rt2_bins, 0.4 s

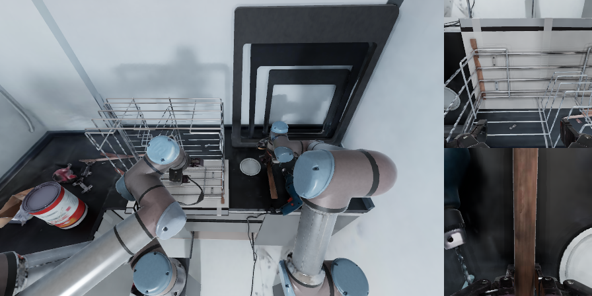R 573 -172 24, 0 0 -100, -2 100 0, 25. L 374 245 302, 47 0 -88, 0 100 0, 88. Camera -78 72 945, 65 3 -76, 3 -100 -2

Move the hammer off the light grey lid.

0 133 121 136 128 128 128 254 128 128 128 128 128 128 0
